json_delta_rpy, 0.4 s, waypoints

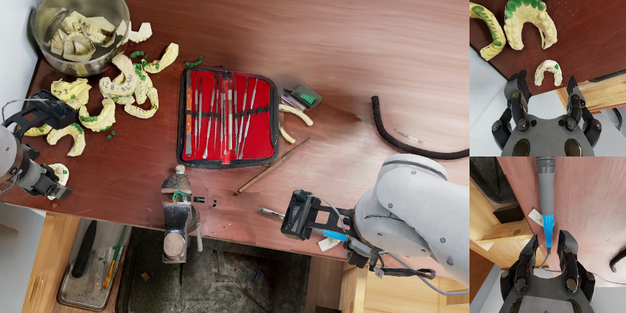R 395 -180 16, 0 0 -100, 99 -16 0, 39. L 400 340 19, 10 -4 -99, -38 -93 0, 75. Camera 237 -12 778, 33 6 -94, 18 -98 0

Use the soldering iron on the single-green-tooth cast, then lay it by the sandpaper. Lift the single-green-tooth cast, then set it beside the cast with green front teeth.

{"right": {"position": {"x": 1.8, "y": -0.9, "z": 71.5}, "rotation": {"roll": -0.3, "pitch": -0.4, "yaw": 0.0}, "grip": 0.46}, "left": {"position": {"x": 0.6, "y": 2.3, "z": 70.3}, "rotation": {"roll": 0.1, "pitch": -0.3, "yaw": 0.4}, "grip": 0.63}}
